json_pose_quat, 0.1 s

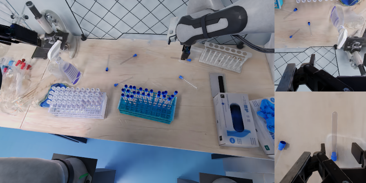R 626 -143 44, 0 1 -100, 100 -10 0, 54. L 344 367 397, 47 0 -88, 0 100 0, 88. Camera 73 -2 718, 42 10 -90, 12 -99 -6
{"right": {"position": [0.626, -0.143, 0.044], "rotation": [0.003, -0.741, -0.671, 0.000], "gripper": 0.054}, "left": {"position": [0.344, 0.367, 0.397], "rotation": [0.242, -0.002, 0.970, 0.000], "gripper": 0.088}}

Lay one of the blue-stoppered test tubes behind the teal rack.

{"right": {"position": [0.624, -0.142, 0.037], "rotation": [0.004, -0.741, -0.671, -0.001], "gripper": 0.038}}
